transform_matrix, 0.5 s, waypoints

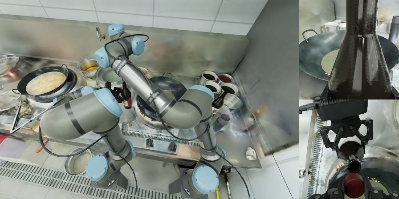R 502 216 459, 0 0 -100, 99 14 0, 30. L 504 226 284, 29 -89 -34, -95 -31 0, 75. Camera -109 11 1011, 63 4 -77, 9 -100 2
right matrix: -0.142 0.990 0.002 0.502 0.990 0.142 0.002 0.216 0.002 0.002 -1.000 0.459; gripper: 0.030
left matrix: 0.106 -0.952 0.287 0.504 -0.326 -0.306 -0.894 0.226 0.939 0.001 -0.343 0.284; gripper: 0.075

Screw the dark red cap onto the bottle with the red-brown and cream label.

right matrix: -0.142 0.990 0.001 0.503 0.990 0.142 0.002 0.230 0.002 0.001 -1.000 0.443; gripper: 0.000
left matrix: 0.102 -0.952 0.288 0.504 -0.321 -0.306 -0.896 0.226 0.941 -0.001 -0.337 0.284; gripper: 0.036
